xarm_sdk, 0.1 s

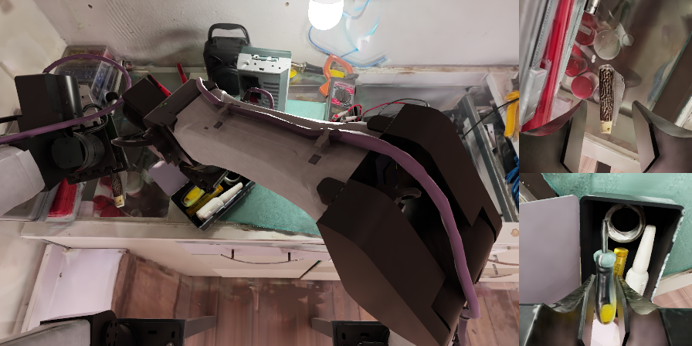R 286 95 68, 34 -7 -94, -64 -75 -18, 21. L 311 302 67, 51 29 -81, 36 -93 -11, 48. Camera 59 -13 567, 43 2 -90, 1 -100 -2
right.set_servo_cartesian([285.9, 95.2, 68.0, -169.4, -17.7, -43.6])
right.set_gripper_position(205)
left.set_servo_cartesian([310.7, 302.4, 67.5, -172.5, -35.4, 16.6])
left.set_gripper_position(472)

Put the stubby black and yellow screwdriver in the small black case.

right.set_servo_cartesian([286.8, 96.5, 58.0, -169.3, -17.8, -43.7])
right.set_gripper_position(76)
left.set_gripper_position(474)
